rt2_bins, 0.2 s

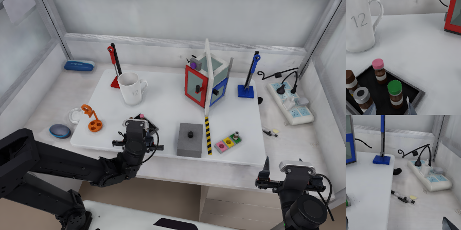R 243 -293 102, 100 2 -9, 3 -99 10, 88. L 306 161 57, 95 4 -32, 5 -100 0, 29. Camera -110 -37 710, 61 13 -78, 18 -98 -2

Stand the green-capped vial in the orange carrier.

0 128 128 128 128 128 128 0 138 128 120 128 128 128 173
